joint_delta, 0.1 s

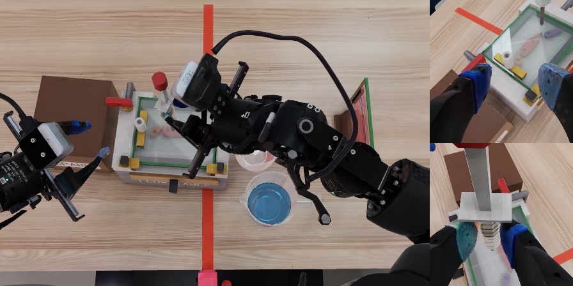R joints 40 39 -57 114 54 4 -42, 286 47 268, 37 77 -52, 90 -44 -1, 18. L joints -11 -93 52 118 -49 -10 -16, 250 150 248, 58 -67 -46, -80 -58 -16, 37. Camera 44 -13 896, 29 0 -96, -1 -100 0

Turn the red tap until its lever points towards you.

R545413483450491483469487 L500500499497499494499501
